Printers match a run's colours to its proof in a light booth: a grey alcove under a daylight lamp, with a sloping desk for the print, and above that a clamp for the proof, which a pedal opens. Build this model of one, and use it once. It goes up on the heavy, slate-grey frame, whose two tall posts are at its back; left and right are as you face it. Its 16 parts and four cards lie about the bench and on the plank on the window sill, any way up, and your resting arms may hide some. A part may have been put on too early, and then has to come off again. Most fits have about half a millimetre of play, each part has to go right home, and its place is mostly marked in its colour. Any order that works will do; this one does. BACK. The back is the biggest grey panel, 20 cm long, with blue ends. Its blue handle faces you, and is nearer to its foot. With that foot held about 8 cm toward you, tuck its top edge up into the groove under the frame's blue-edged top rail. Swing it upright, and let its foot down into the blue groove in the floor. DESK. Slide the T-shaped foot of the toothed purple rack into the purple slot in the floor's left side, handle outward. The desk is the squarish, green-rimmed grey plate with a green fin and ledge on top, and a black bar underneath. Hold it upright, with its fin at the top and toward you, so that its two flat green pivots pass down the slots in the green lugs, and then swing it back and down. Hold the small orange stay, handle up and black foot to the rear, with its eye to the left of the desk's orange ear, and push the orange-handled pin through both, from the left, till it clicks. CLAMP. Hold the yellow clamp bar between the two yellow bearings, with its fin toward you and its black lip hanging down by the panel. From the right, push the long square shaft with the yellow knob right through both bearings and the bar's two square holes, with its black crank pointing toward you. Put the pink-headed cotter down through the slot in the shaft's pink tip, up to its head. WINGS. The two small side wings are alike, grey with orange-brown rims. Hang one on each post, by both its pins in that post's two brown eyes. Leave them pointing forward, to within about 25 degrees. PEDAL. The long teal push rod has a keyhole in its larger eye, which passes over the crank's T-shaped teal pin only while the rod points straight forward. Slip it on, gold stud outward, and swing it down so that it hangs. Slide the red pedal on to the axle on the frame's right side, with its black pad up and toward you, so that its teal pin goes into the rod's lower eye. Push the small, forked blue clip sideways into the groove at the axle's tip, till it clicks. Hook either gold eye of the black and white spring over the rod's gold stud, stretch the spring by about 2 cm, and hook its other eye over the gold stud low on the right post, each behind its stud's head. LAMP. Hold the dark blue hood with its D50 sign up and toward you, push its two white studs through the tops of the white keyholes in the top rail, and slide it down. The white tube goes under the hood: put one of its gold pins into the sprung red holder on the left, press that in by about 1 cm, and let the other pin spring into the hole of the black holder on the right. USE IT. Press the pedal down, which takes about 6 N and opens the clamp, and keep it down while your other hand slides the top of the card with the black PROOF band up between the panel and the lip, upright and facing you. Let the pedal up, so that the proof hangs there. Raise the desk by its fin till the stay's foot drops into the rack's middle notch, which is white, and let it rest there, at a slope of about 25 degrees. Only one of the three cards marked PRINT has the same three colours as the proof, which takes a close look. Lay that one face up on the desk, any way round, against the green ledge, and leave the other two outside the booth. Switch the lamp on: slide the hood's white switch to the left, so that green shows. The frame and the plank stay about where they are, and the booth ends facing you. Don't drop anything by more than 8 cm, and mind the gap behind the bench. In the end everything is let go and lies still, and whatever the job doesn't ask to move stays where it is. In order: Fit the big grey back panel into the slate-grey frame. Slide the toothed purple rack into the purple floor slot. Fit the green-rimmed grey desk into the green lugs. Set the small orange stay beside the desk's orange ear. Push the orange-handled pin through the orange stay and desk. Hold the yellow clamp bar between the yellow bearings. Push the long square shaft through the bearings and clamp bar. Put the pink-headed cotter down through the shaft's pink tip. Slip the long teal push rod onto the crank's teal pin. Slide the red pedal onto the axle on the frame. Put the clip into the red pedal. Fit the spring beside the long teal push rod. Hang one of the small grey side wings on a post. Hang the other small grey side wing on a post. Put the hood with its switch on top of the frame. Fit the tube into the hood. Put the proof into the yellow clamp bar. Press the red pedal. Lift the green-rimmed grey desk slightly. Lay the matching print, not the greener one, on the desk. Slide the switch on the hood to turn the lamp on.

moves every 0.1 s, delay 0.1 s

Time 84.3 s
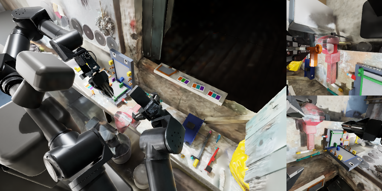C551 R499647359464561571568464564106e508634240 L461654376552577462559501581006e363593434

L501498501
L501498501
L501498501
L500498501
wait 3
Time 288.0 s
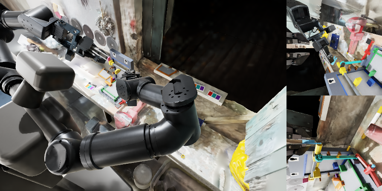C551 R488648411509552585400505508010e526583300 L456616402582554481522500598020e331590423

R466507475497504505491e495493510
R478507479497504504491e496495507
R486504487498502502491e498497504
R495503494e499499502
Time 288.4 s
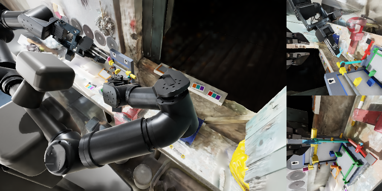C551 R477650403511555583401499514010e524581303 L456616402582554481522500598020e331590423

R498501498
hold
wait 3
R500502501500502501491e499501504
R502507505499506501491e497501514
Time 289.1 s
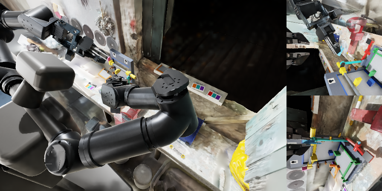C551 R476650402511556582401499515010e523580305 L456616402582554481522500598020e331590423

R503515509498512502491e492503529
R504522510496517503491e487506541
R502530507495520503491e483510548
R500533503494521502491e479513550
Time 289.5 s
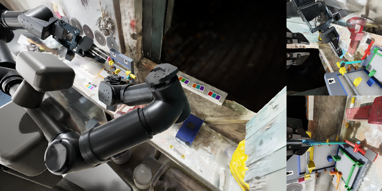C551 R478655405527558577406496535010e520582316 L456616402582554481522500598020e331590423

R497535497493520501491e476516548
R495531494493519501491e476516542
R494526492494515501491e479514532
R494516494497508500491e486510520
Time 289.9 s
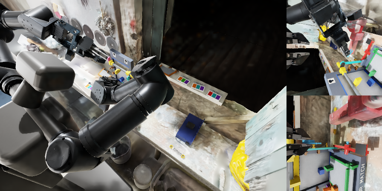C551 R478667404546565560421499562010e511586333 L456616402582554481522500598020e331590423

R496508497498503500491e494505509
R499504499
hold
hold
